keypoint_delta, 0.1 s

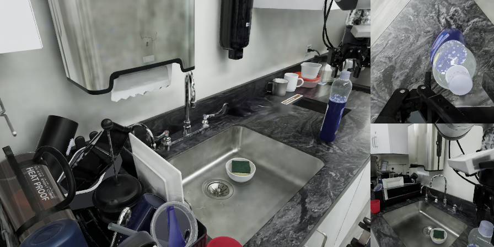R 559 268 850, 0 100 0, -100 0 7, 70. Camera 668, -1 47 88, 100 2 0

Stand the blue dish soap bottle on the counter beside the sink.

R500491498504500498495499498
